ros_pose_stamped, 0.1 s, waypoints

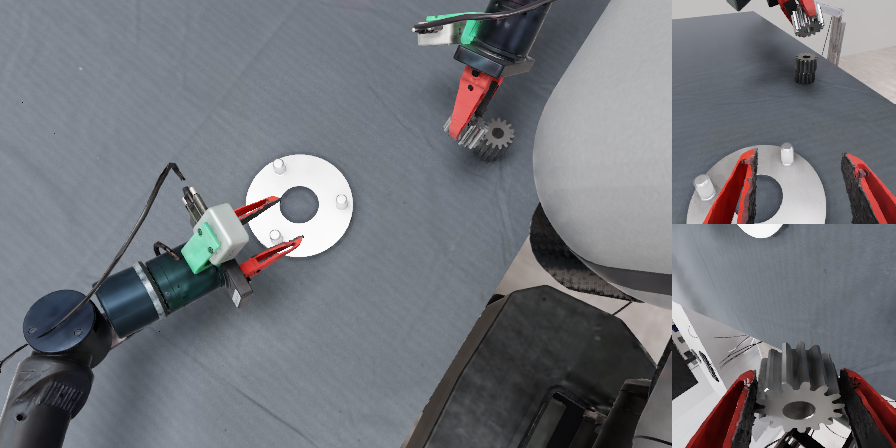R 222 -157 135, -10 71 -70, -19 -70 -69, 42. L 338 46 110, -41 -88 -25, -90 43 -4, 44. Camera 200 150 708, 14 -22 -96, -84 -54 0
right_pose: {position: {x: 0.2221, y: -0.1565, z: 0.1346}, orientation: {x: -0.918, y: 0.070, z: 0.084, w: 0.381}}
right_gripper: {position: 0.0421}
left_pose: {position: {x: 0.3384, y: 0.0463, z: 0.1103}, orientation: {x: 0.411, y: -0.676, z: 0.338, w: 0.510}}
left_gripper: {position: 0.0443}

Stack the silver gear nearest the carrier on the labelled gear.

right_pose: {position: {x: 0.2219, y: -0.1606, z: 0.1394}, orientation: {x: -0.930, y: 0.074, z: 0.079, w: 0.352}}
right_gripper: {position: 0.0000}
left_pose: {position: {x: 0.3468, y: 0.0515, z: 0.1076}, orientation: {x: 0.408, y: -0.689, z: 0.329, w: 0.501}}
left_gripper: {position: 0.0435}
